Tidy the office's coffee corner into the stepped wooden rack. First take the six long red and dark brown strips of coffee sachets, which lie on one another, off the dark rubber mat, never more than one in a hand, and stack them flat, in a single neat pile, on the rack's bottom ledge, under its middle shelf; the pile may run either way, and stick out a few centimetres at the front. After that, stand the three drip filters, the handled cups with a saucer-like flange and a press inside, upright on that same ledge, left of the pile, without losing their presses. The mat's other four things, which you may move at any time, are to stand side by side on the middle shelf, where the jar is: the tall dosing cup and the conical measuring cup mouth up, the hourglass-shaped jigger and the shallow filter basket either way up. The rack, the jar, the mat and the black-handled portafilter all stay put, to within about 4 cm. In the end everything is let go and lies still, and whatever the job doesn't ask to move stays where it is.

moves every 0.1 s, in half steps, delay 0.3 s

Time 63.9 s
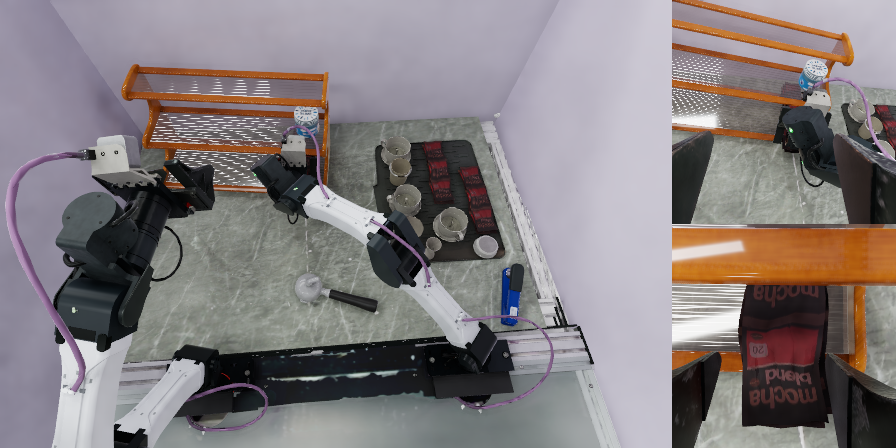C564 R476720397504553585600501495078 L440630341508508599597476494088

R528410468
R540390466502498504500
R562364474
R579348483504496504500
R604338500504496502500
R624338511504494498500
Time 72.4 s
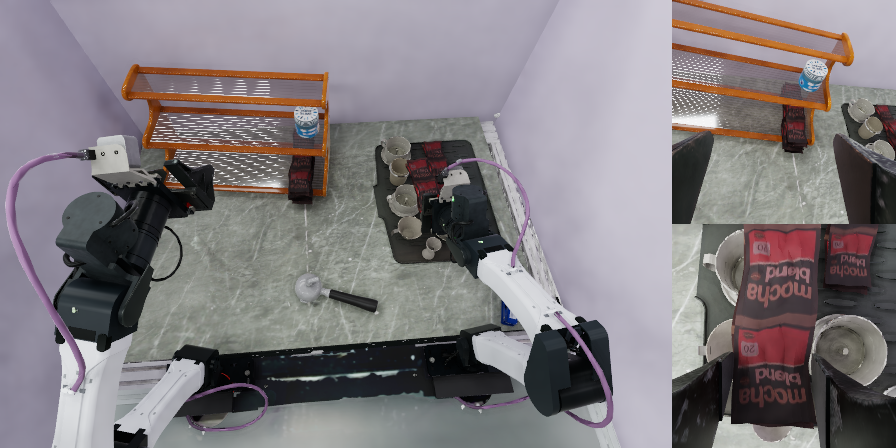C564 R555710360487558580599500516056 L440630341508508599597476494088

R369464484514538505490
R368458494518538507490
R370462498518536507490
R372466505516532505490
R375468509514528503490
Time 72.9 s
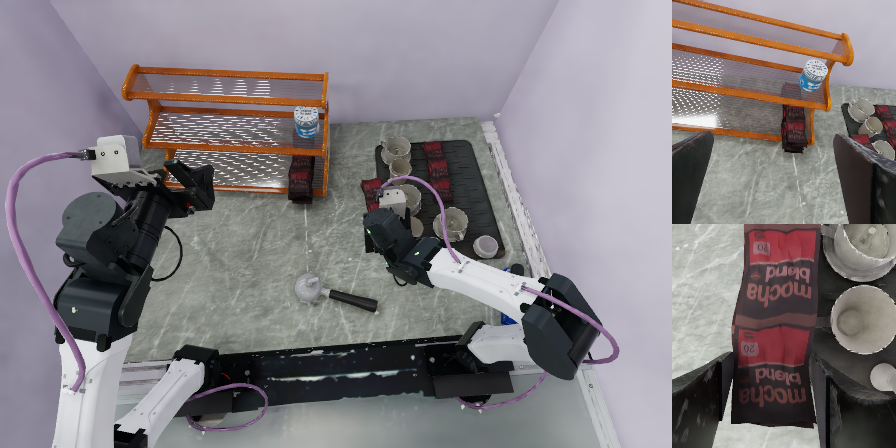C564 R523713351494561579599497510056 L440630341508508599597476494088

R379466515514526503490
R383466517514522501490
R397466518514520499490
R409468517512518499490
R431466514512516497490
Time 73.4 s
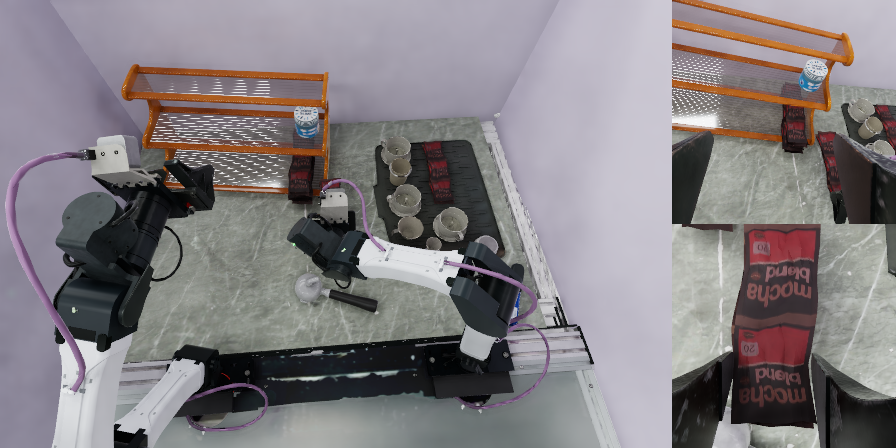C564 R495713352498560580600500503056 L440630341508508599597476494088

R445466511512514497490
R471464508512512495490
R488462507512512495490
R506464506512510495490
R514464509512510495490
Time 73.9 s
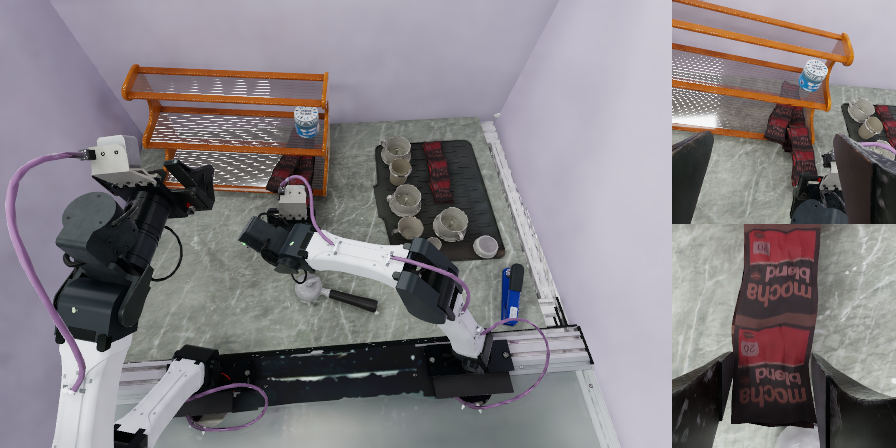C564 R476712354499560580600502499056 L440630341508508599597476494088

R516468509512510495490
R514468509514508495490
R511466511514508497490
R511468511514508497490
R510470509512508497490
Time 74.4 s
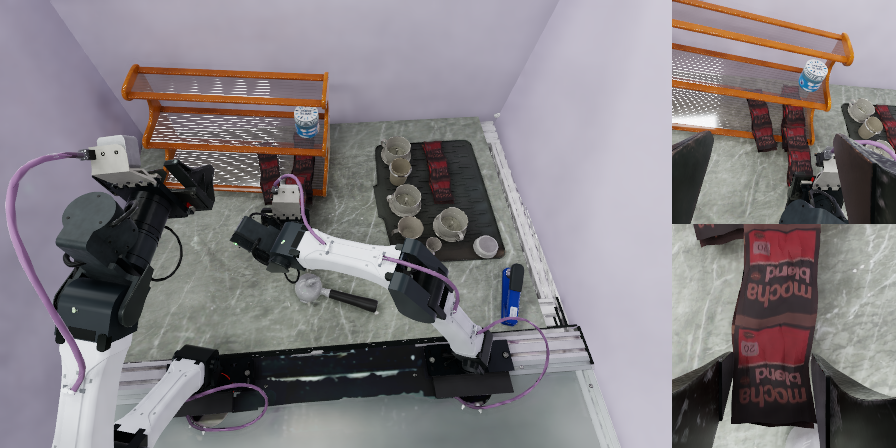C564 R475712353501560580600501498056 L440630341508508599597476494088

R508474506510506499490
R506484504508504498490
R506496502
R506500500
R504504500
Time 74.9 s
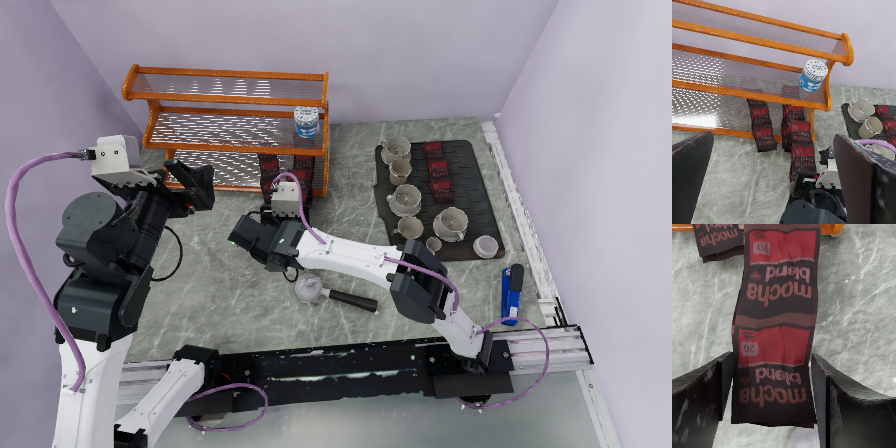C564 R476708354504555583600500495056 L440630341508508599597476494088

R502504498
R502504498
R502504498
R502504498
R502504498
R502504498
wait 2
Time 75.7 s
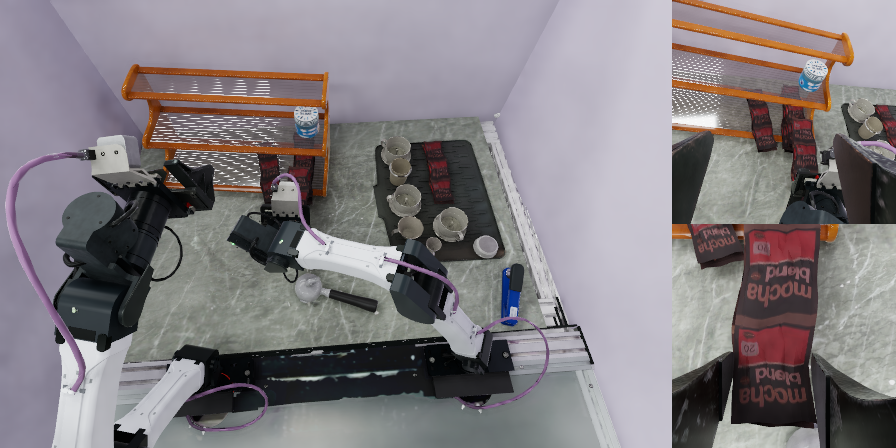C564 R476708355505555584600499495056 L440630341508508599597476494088

R498496500
R496496500
R496496500
R498500502
R498506504
R499516518502498500490
R498522532
R499526556
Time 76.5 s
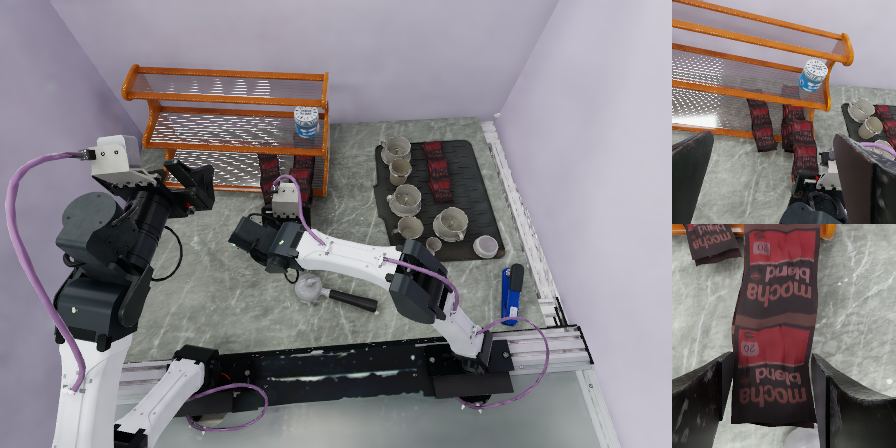C564 R477709354506555583600498495056 L440630341508508599597476494088

R499526580504496500490
R503530612
R502540630
R496542638498494498490
R486532639498492500490
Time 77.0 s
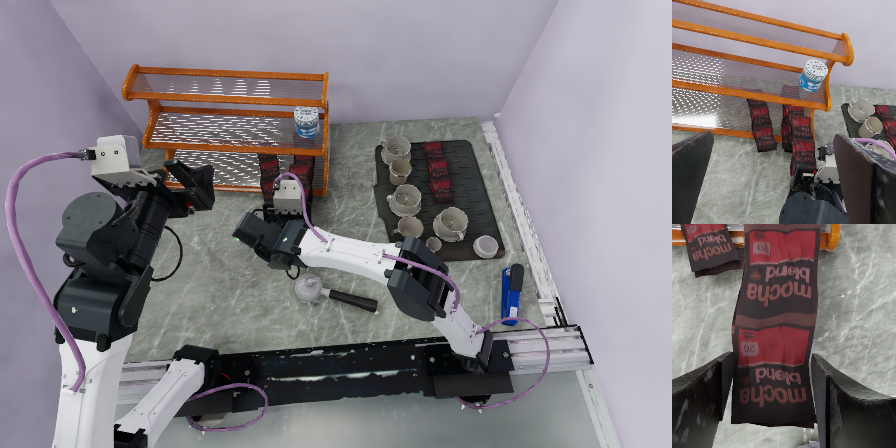C564 R478711365506552585600499494056 L440630341508508599597476494088

R477514627500490504490
R471502615502490508490
R473502591500490508490
R476510573500490506490
R479522547498490504490
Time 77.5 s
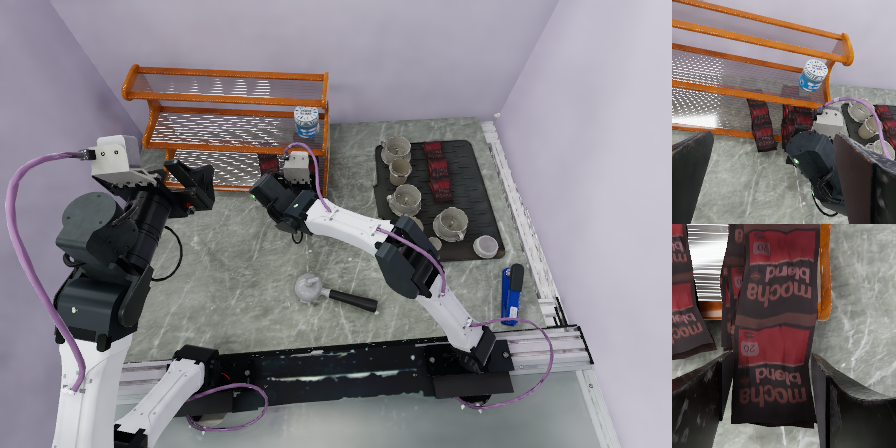C564 R481717387509552585600496492056 L440630341508508599597476494088

R482528529498490504490
R483522521498492506490
R481512519500492508490
R483510517500494506490
R485512517500494506490
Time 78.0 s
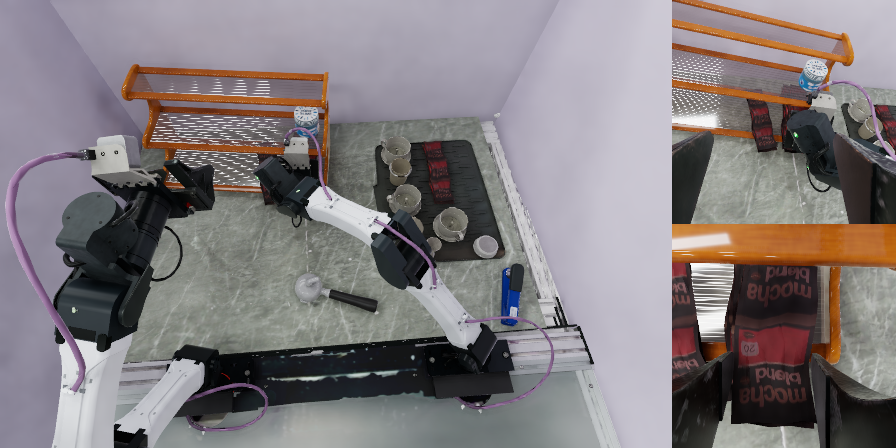C564 R480718394507553585600496494056 L440630341508508599597476494088

R487512517500494506490
R487512517500494506490
R487510515500496506490
R491508510
R494506504
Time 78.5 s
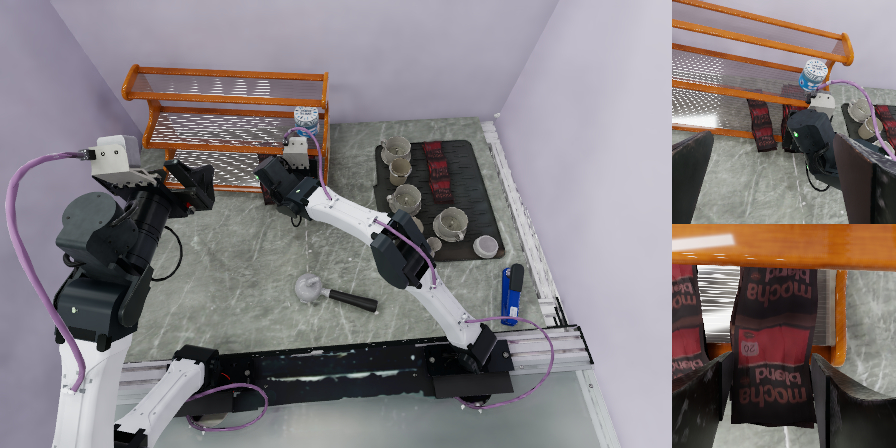C564 R479719396504552585600498496056 L440630341508508599597476494088

R496504500
R498504498
R500504496
R502504496
R502504496
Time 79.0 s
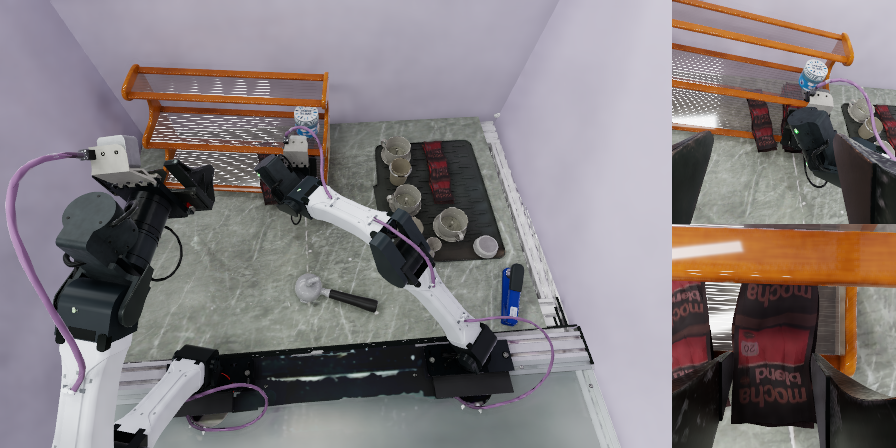C564 R478719397503552585600500497056 L440630341508508599597476494088

R502504496
R502504496
R502504496
R502504496
R502504496
R502504496498500498523
R502504498498500498523
R502504498498500498521
R502502496
R500480494502500500500
